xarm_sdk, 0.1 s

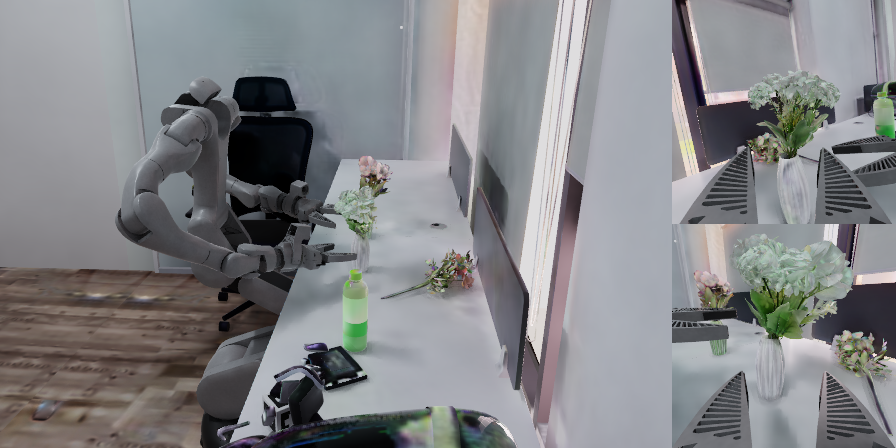R 420 -75 100, 69 70 -19, 71 -70 2, 98. L 406 58 161, 84 -54 -1, -53 -83 -16, 88. Camera 590 -1761 809, -10 93 -34, 99 11 0
right.set_servo_cartesian([420.4, -74.8, 100.0, 174.9, -79.2, 50.3])
right.set_gripper_position(695)
left.set_servo_cartesian([406.1, 58.4, 161.0, -92.3, -81.0, -120.2])
left.set_gripper_position(626)

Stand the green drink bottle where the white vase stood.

right.set_servo_cartesian([402.2, -134.4, 101.0, 179.3, -77.5, 36.1])
right.set_gripper_position(711)
left.set_servo_cartesian([364.1, 79.9, 162.2, -96.2, -81.8, -116.6])
left.set_gripper_position(640)
